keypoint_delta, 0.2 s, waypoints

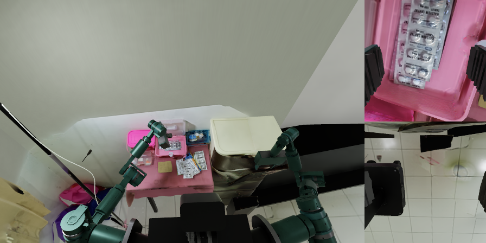R 471 1078 520, 0 100 2, 100 0 5, 80. L -122 1099 725, 20 95 25, 26 19 -95, 65. Camera 1221, -1 77 63, 100 2 0

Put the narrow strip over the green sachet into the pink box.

R500500500500500500500500500 L520461463515494510483506489
